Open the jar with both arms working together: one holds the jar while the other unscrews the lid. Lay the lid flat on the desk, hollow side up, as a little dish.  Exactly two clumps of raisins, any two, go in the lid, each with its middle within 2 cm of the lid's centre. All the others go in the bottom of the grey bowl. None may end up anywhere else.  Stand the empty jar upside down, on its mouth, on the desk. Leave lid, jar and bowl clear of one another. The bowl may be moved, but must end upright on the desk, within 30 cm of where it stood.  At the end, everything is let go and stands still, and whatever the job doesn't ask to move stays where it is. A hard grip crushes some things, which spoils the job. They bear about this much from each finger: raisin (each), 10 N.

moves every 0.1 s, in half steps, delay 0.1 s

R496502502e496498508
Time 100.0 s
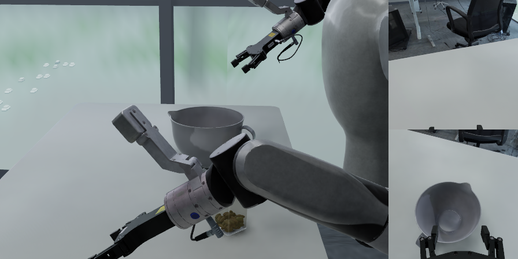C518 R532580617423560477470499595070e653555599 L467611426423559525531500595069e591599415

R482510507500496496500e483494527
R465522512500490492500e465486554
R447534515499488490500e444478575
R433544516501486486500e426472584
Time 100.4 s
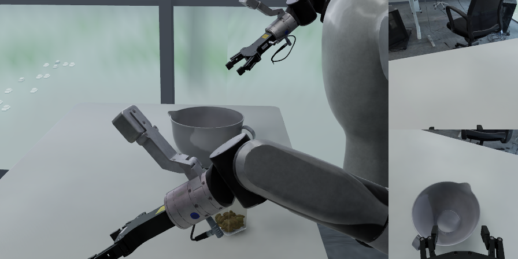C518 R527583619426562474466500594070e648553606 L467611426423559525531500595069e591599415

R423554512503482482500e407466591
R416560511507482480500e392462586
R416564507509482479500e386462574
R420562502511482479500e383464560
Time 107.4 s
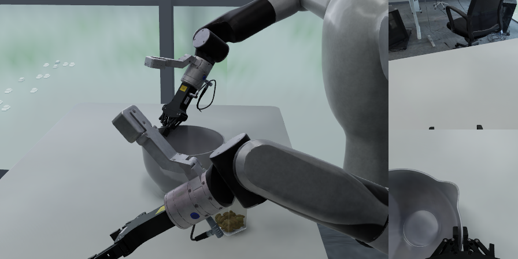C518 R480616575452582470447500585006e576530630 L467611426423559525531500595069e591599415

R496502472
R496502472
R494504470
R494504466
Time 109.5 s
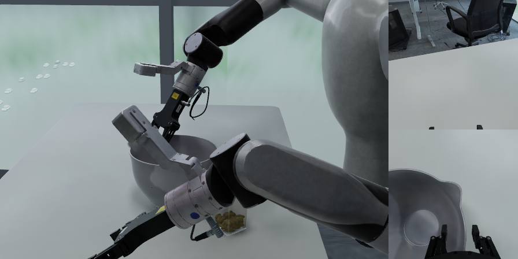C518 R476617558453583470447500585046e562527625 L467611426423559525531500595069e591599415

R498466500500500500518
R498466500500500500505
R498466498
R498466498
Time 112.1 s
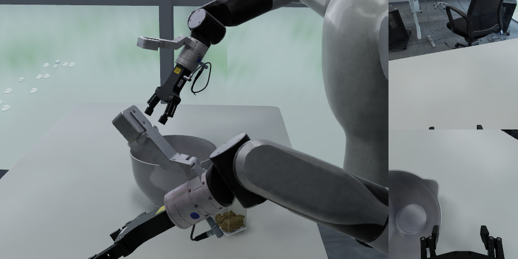C518 R476603571449582475450495586068e574524629 L467611426423559525531500595069e591599415

R507480558500506504500e549506511
R511482553496506506500e551510511
R514486545494506506500e553518511
R514486535492504504500e551528509
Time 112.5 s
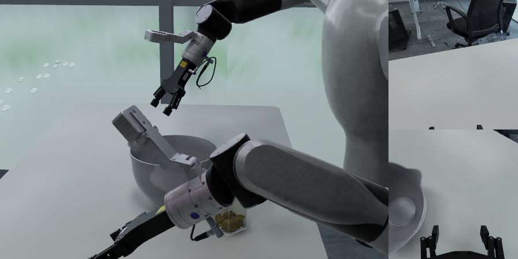C518 R479601583446581477453495588068e584526631 L467611426423559525531500595069e591599415

R515492523490502505500e546536508
R517496511488500505500e542544506
R515498489484496505500e536552504
R510500469482492505500e526556501
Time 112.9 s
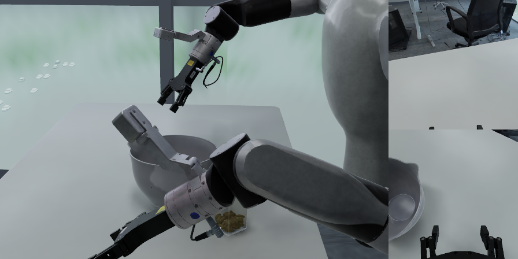C518 R483600587444578471454499589068e593533633 L467611426423559525531500595069e591599415

R515512451480488503500e516562497
R514510431480484503500e508580494
R505494414482480507500e497606490
R516508381480470503500e485636483
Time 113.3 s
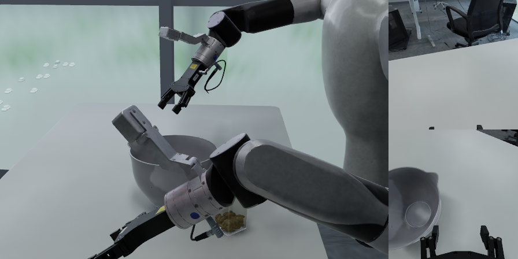C518 R484599578443571458447507584068e594536633 L467611426423559525531500595069e591599415

R524514344478460501500e473666475
R528504312476450503500e456692466
R537496290478442505500e446714457
R546494311488446505500e447724449
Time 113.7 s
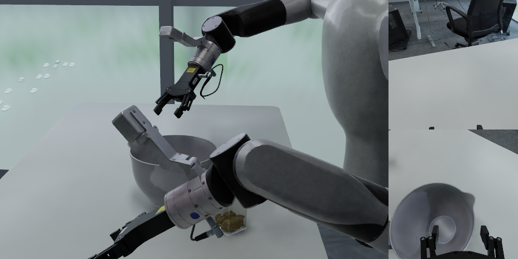C518 R486597552452562438428513568068e584536632 L467611426423559525531500595069e591599415

R544478341496450508500e455726442
R548470351501448512500e454726434
R556470359505446514500e452722430
R563476372511446513500e450714427
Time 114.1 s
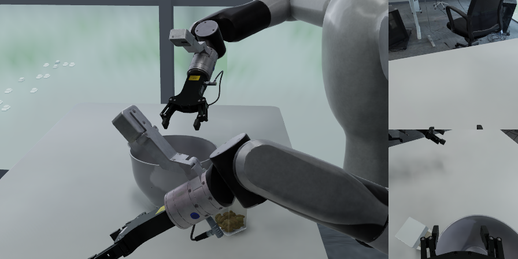C518 R495593520475559423407508537068e566537627 L467611426423559525531500595069e591599415

R568484388515448515500e448702427
R571492404519450517500e450684429
R572502422525452517500e450662429
R563514439533452514500e436638423
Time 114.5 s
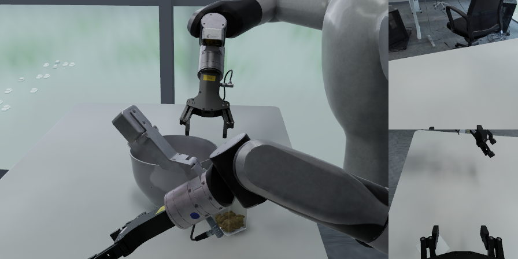C518 R509591501492565424400491504068e553537620 L467611426423559525531500595069e591599415

R549522447545450510500e413610407
R540530454556452505500e392582390
R526536459566454502500e375552373
R514538463574458500500e362524357
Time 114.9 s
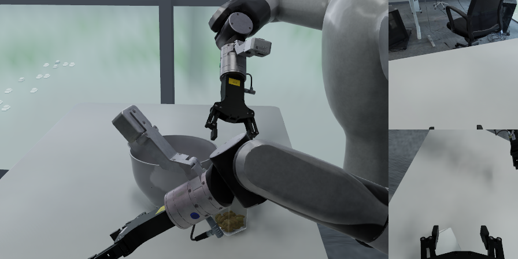C518 R521594500494572431406472480068e553537620 L467611426423559525531500595069e591599415

R502538468582464500500e351496344
R495546482594460505500e343470330
R491532474590470497500e338446316
R477534485598472499500e333424307
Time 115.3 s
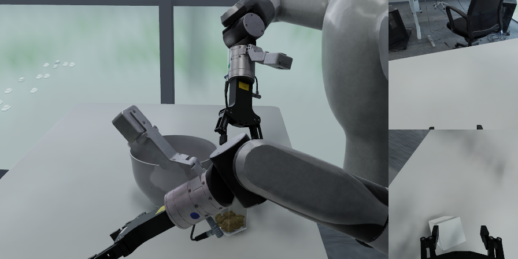C518 R524600505491581441415463462068e553537620 L467611426423559525531500595069e591599415

R477524475594482493500e333408297
R473524481598484495500e330392291
R467528490602484498500e330382285
R476514461587496487500e330376281
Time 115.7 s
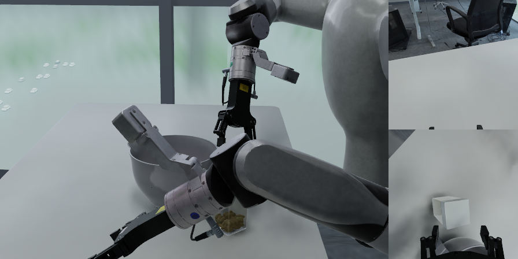C518 R522603513486587453423460449068e553537620 L467611426423559525531500595069e591599415

R478512455583498485500e330374281
R478512455583498485500e330374281
R476512455583498485500e332374281
R476512455583498485500e332374281
R476512455583500485500e332374281
R476512455583500485500e332374281
R476512455583500485500e332374281
R476512455583500485500e332374281
R476512455583500485500e332374281
R476512455583500485500e332374281
R476512455583500485500e332374281
R476512455583500485500e332374281
R476512455583500485500e332374281
R476512455583500485500e332374281
R476512455583500485500e332374281
R500502506500502500500e504498504
R497504526502504496500e519492513
R493508552504510494500e539486526
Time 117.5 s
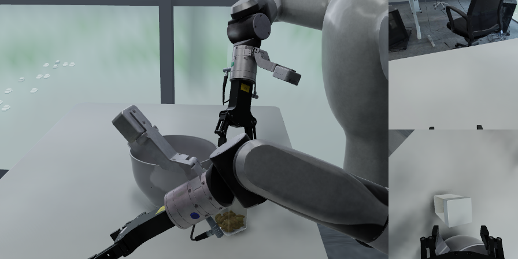C518 R523603514486588454424461448068e554536621 L467611426423559525531500595069e591599415

R490508577504516492500e562482535
R497508590499520488500e582482542
R501504596495524486500e600486543
R509498594491526486500e612494538
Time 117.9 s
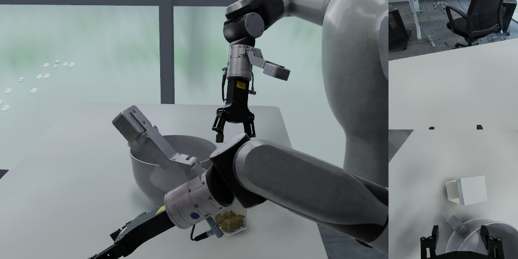C518 R523605529489589456416469456068e567533627 L467611426423559525531500595069e591599415

R514490581483528487500e624506531
R522484565475528485500e629522521
R525478547467528488500e629536509
R525476527461526490500e626546497
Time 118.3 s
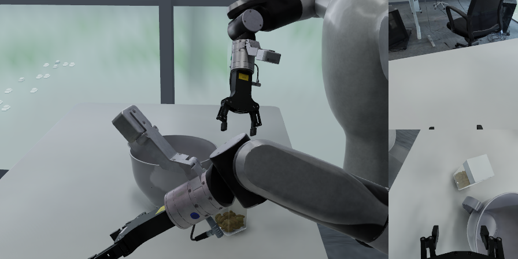C518 R528603543490583445407473476068e591536632 L467611426423559525531500595069e591599415

R525470509458524494500e617560486
R509450489450520503500e607574474
R507450482452516505500e588574467
R503454480458514506500e566568466
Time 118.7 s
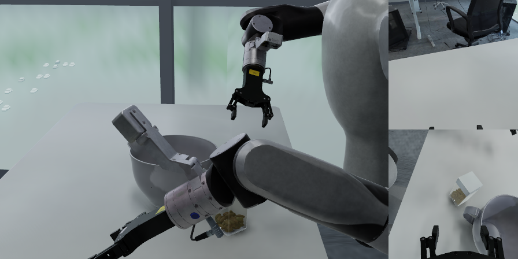C518 R533596543485563424404474498068e613547630 L467611426423559525531500595069e591599415

R501458478464510506500e550558467
R499466482472506506500e533546472
R497478490484504505500e519528483
R496490498494504502500e510512491
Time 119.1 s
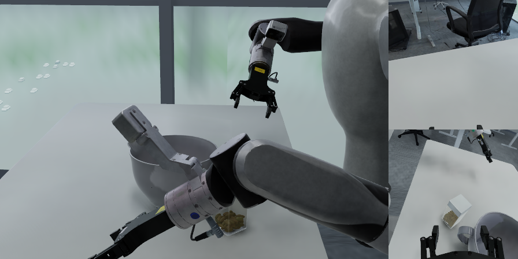C518 R534589539478544413405471509068e622557624 L467611426423559525531500595069e591599415

R498496500
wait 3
Re500502500
R496498498498500500500e498506498
R494498494496500500500e496512498
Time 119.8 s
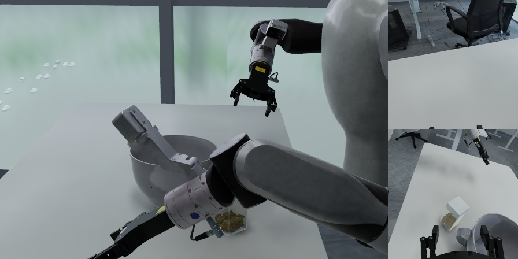C518 R534588539477542412405471511068e623559623 L467611426423559525531500595069e591599415

R490496493494502500500e494518496
R487496491494502498500e492522494
R483494487494502498500e488528493
R483490481492502500500e484534493
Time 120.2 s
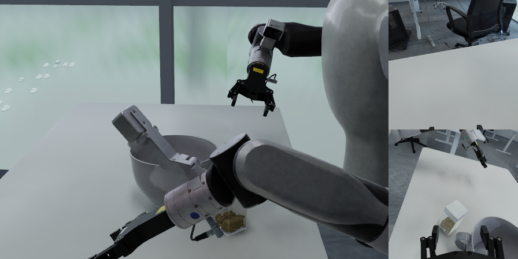C518 R532587537477539411405473513068e621563622 L467611426423559525531500595069e591599415

R483488477492500500500e479536491
R481488473490500501500e473540489
R478486467490498501500e465544490
R478482461490496501500e457544488
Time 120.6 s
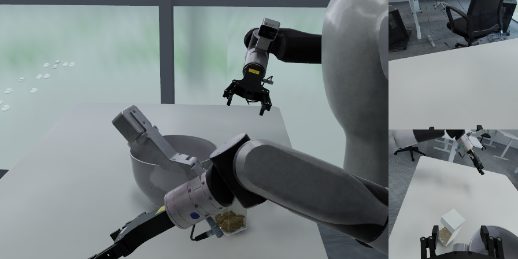C518 R529585531478533408404475514068e617570620 L467611426423559525531500595069e591599415

R479478453490492501500e451544487
R483476447490490501500e443544485
R487474443492488502500e437540485
R493474436494486502500e431536484
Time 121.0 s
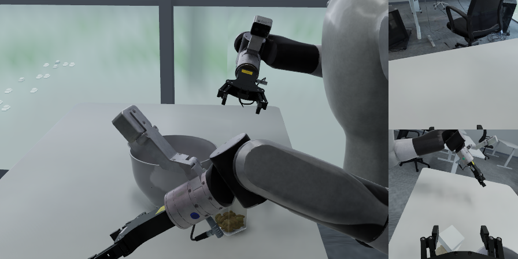C518 R526581521483527405403477510068e607579618 L467611426423559525531500595069e591599415

R496472432494482502500e423532482
R502472430496480504500e415524483
R506474428502478506500e409516481
R514476425506476506500e403508481
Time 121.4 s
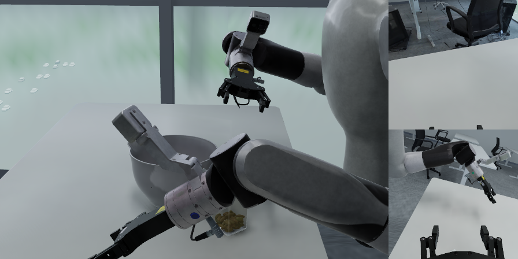C518 R527577507496524403403477498068e591584614 L467611426423559525531500595069e591599415

R520480427508474508500e399496479
R524488431512474507500e399486479
R529498436519474509500e399476479
R531506444523476511500e401464479
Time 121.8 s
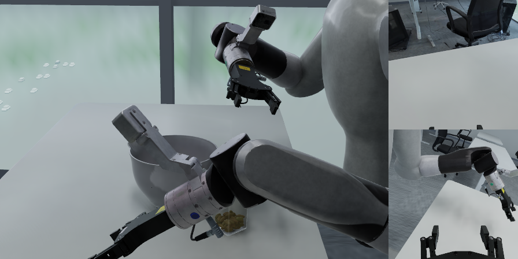C518 R532574492513531406405475479068e571583610 L467611426423559525531500595069e591599415

R529514452525476513500e405454479
R526524461529478514500e409444479
R523534473533480516500e415434477
R515540485535482518500e423426478
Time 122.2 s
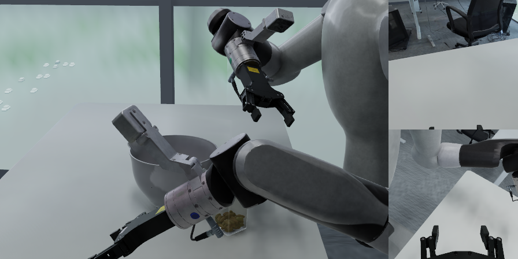C518 R539579483525550417412475459068e553574606 L467611426423559525531500595069e591599415

R506546496537486518500e431420478
R496550506539490520500e439416477
R485552519539492522500e449414479
R476550529539496522500e457412480
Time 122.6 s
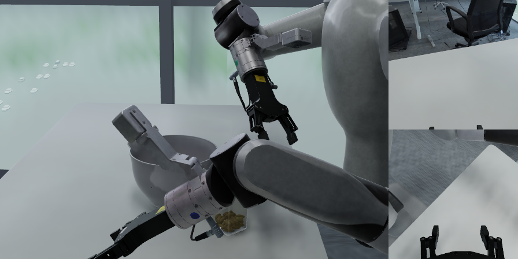C518 R540589483524573436420478444068e539558601 L467611426423559525531500595069e591599415

R466548538539498522500e467412480
R458542544537500522500e475414481
R453534549535502522500e483418483
R449528551531504522500e489422485
